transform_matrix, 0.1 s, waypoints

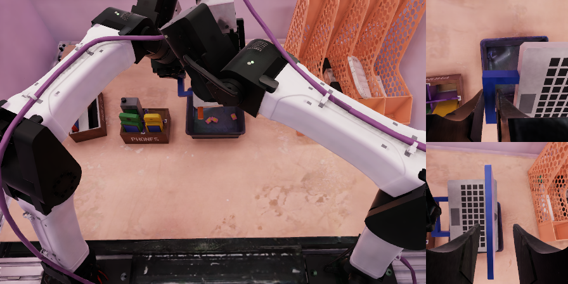R 389 -15 305, 91 -14 -38, -7 -98 18, 40. L 455 94 195, 58 -19 -79, -6 -98 20, 14. Camera -24 18 701, 48 -1 -88, -1 -100 0
right matrix: 0.398 -0.075 0.914 0.389 0.140 -0.980 -0.141 -0.015 0.907 0.184 -0.379 0.305; gripper: 0.040
left matrix: 0.813 -0.056 0.579 0.455 0.070 -0.979 -0.194 0.094 0.577 0.198 -0.792 0.195; gripper: 0.014

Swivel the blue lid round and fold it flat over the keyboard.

right matrix: 0.415 -0.052 0.909 0.400 0.158 -0.979 -0.128 -0.009 0.896 0.197 -0.398 0.291
left matrix: 0.813 -0.064 0.578 0.455 0.058 -0.980 -0.191 0.094 0.579 0.189 -0.793 0.195; gripper: 0.000
